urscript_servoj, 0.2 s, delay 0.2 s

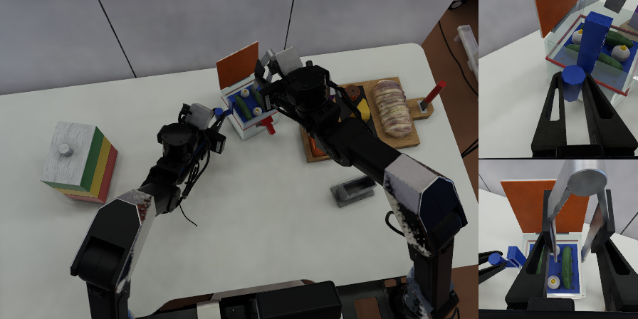R joints 32 119 -97 -1 -9 5, 497 -56 208, 86 34 -39, 37 -93 -1, 40. L joints -28 121 -61 -43 -8 4, 466 56 102, 76 -57 -32, -60 -80 0, 19. Camera 71 65 922, 32 -5 -95, -15 -99 0
servoj([0.5541, 2.0730, -1.6886, -0.0150, -0.1513, 0.0832]) # right
rq_move(149) # right
servoj([-0.4953, 2.1035, -1.0607, -0.7519, -0.1323, 0.0655]) # left
rq_move(205) # left

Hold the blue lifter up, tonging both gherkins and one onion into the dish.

servoj([0.5554, 2.0863, -1.6998, -0.0120, -0.1513, 0.0812]) # right
rq_move(157) # right
servoj([-0.4962, 2.0747, -1.0700, -0.7530, -0.1326, 0.0661]) # left
rq_move(244) # left
